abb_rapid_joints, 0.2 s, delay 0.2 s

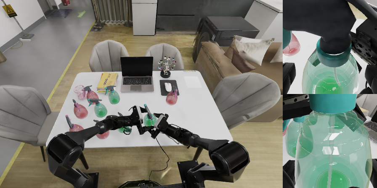R joints 21 80 -22 -36 -46 12, 279 -78 153, 64 70 -31, 77 -61 20, 81. L joints -37 99 -55 75 -36 -49, 276 -63 190, 25 -90 -35, -96 -21 -16, 89. Camera -115 0 864, 66 -3 -75, -5 -100 0
T_ROB_R: MoveAbsJ [21.4,80.3,-21.6,-36.3,-45.6,11.8], vmax, fine, tool0;
T_ROB_R: g_MoveTo 80.6;
T_ROB_L: MoveAbsJ [-37.0,99.2,-55.1,75.4,-36.2,-49.0], vmax, fine, tool0;
T_ROB_L: g_MoveTo 88.8;

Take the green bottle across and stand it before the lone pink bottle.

T_ROB_R: MoveAbsJ [21.5,80.2,-21.4,-35.5,-45.5,11.6], vmax, fine, tool0;
T_ROB_R: g_MoveTo 65.6;
T_ROB_L: MoveAbsJ [-32.7,94.0,-51.1,80.6,-39.1,-52.5], vmax, fine, tool0;
T_ROB_L: g_MoveTo 90.0;
